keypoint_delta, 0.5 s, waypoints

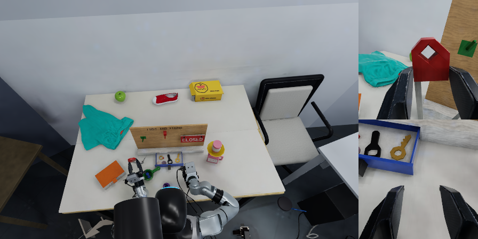R 41 1110 386, -18 63 76, 97 1 23, 39. L -253 1026 400, -33 -27 90, 93 -24 26, 36. Camera 1177, -1 84 55, 100 1 0

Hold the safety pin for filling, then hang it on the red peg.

R499502499498498501507497502 L498517481472489489496491491
